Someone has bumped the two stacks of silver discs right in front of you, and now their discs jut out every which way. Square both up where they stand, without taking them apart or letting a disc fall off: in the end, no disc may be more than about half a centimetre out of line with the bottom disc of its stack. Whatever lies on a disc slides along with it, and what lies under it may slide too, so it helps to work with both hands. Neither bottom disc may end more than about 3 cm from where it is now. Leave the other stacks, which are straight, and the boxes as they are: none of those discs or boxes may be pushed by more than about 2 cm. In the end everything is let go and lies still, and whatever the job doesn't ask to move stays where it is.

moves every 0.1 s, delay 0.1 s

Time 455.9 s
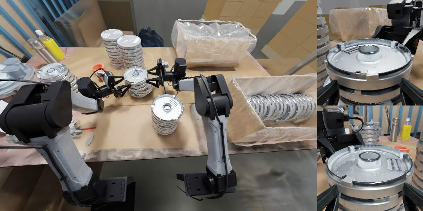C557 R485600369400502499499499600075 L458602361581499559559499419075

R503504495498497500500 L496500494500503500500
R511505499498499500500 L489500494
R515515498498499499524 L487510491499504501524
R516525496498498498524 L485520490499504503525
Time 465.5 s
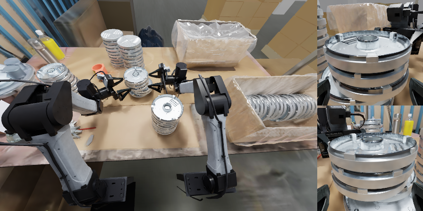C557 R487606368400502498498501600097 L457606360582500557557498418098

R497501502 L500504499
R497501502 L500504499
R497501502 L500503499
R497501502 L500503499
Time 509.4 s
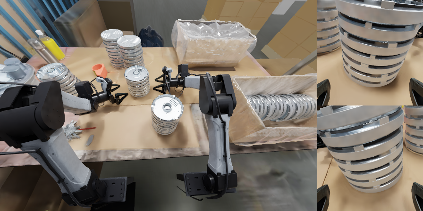C557 R498613372402520505508515599097 L448615358575521563566490425097

R507468503521498498500 L497486489507502506500
R502480499513498499500 L501487492506502504500
R497497493505497499500 L505489495505503502500
R493510489500497499500 L507491498503503501500
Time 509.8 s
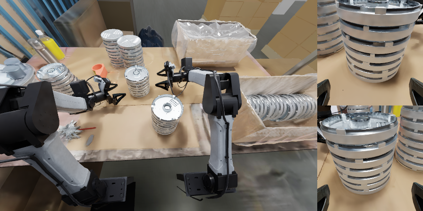C557 R500610373403522507508502600097 L447615357574522563565495425097

R493508491500497500500 L507491498503503500500
R495506492 L507490498503503500500
R496506492 L506490498503502500500
R496506492 L506490499503502500500
R496506492 L506490498503502500500
R496506492 L506490498503502500500
R496506492 L505490498503502500500
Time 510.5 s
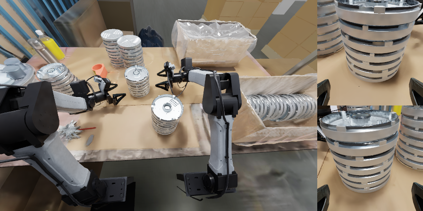C557 R500610373403522507508501600097 L447615357574522563565496424097

R496506492 L505490498503502500500
R497504493 L506490498503502500500
R497501495 L506490498503502500500
R498500496 L506490498502502500500
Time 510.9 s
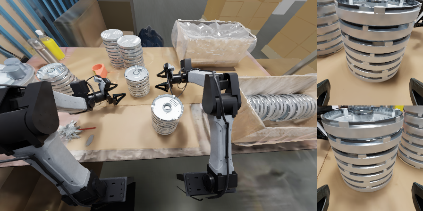C557 R499611372403523507507501600097 L447615357574522563565496424097

R498500496 L506490498502502500500
R498500496 L505490498503502500500
R498500496 L505490498503502500500
R498500497 L505490498503502500500
R498500497 L506490498502502500500
R499499497 L506490498502502500500
R499499497 L506490498503502500500
R499499497 L505490498503502500500
R499499497 L505490498502502500500
R499499497 L506490498502502500500
R499499497 L506490498503502500500
R499499498 L505490499503502500500
R499499498 L505490498503502500500
L505490498503502500500
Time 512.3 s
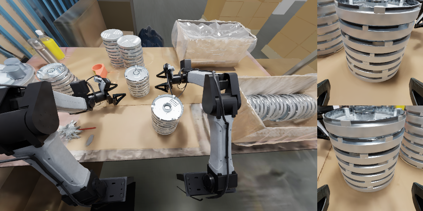C557 R499612372403522506506502600097 L447615357574522563565496424097

L506490498503502500500
L506490498503502500500
L506490498503502500500
L505490498502502500500
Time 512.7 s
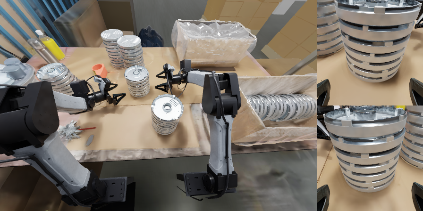C557 R499612371403522506506502600097 L447615357574522563565496424097

L505490498502502500500
L504490498502502500500
L504490498502502500500
L504490498502502500500
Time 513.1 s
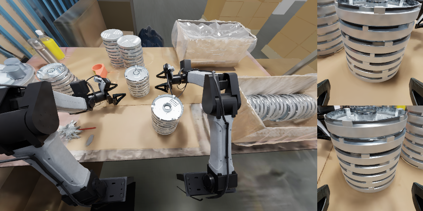C557 R499612371403522505506502600097 L447615357574522563565496424097

L504490498503502500500
L504490499503502500500
L504490498
L504490498
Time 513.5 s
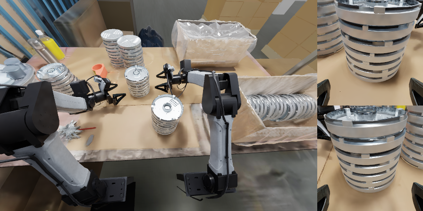C557 R499612371403522505506502600097 L447615357574522563565496424097

L504490498
done
